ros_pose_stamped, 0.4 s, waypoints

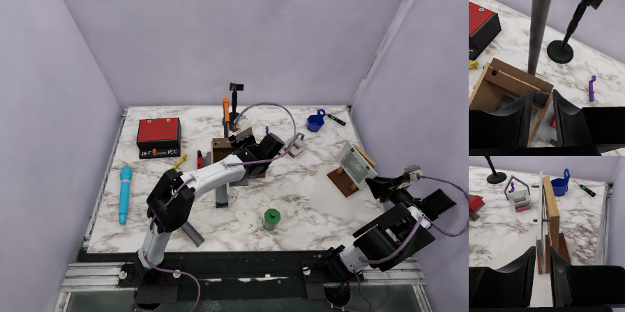R 272 -461 164, 92 38 -8, 38 -93 -5, 18. L 418 6 199, 89 37 -25, 42 -88 20, 27. Camera -158 45 954, 56 -2 -83, -2 -100 2
right_pose: {position: {x: 0.2718, y: -0.4609, z: 0.1643}, orientation: {x: -0.724, y: -0.123, z: -0.663, w: 0.149}}
right_gripper: {position: 0.0176}
left_pose: {position: {x: 0.4182, y: 0.0061, z: 0.1987}, orientation: {x: -0.756, y: -0.235, z: -0.608, w: 0.054}}
left_gripper: {position: 0.0270}

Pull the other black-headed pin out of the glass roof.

right_pose: {position: {x: 0.2706, y: -0.4596, z: 0.1603}, orientation: {x: -0.728, y: -0.114, z: -0.659, w: 0.152}}
right_gripper: {position: 0.0186}
left_pose: {position: {x: 0.4170, y: 0.0071, z: 0.1953}, orientation: {x: -0.759, y: -0.233, z: -0.605, w: 0.059}}
left_gripper: {position: 0.0306}
